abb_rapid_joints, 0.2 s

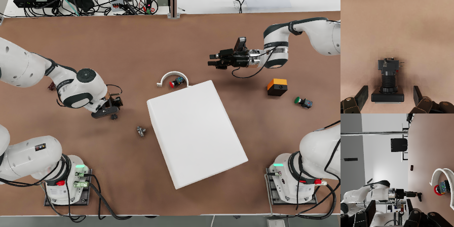R joints -24 40 36 -122 85 112 -66, 502 -165 187, -1 100 -1, 0 -1 -100, 55. L joints 20 15 -39 -159 44 166 104, 312 354 16, -2 0 -100, -27 96 1, 77. Camera -90 22 1040, 35 1 -94, -1 -100 -2
T_ROB_R: MoveAbsJ [-24.3,40.0,36.4,-121.7,84.9,112.2,-66.3], vmax, fine, tool0;
T_ROB_R: g_MoveTo 54.8;
T_ROB_L: MoveAbsJ [20.3,15.1,-38.6,-158.8,44.2,166.5,103.7], vmax, fine, tool0;
T_ROB_L: g_MoveTo 76.8;

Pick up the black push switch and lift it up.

T_ROB_R: g_MoveTo 55.0;
T_ROB_L: MoveAbsJ [18.8,14.7,-37.0,-158.6,47.1,167.4,101.5], vmax, fine, tool0;
T_ROB_L: g_MoveTo 76.6;
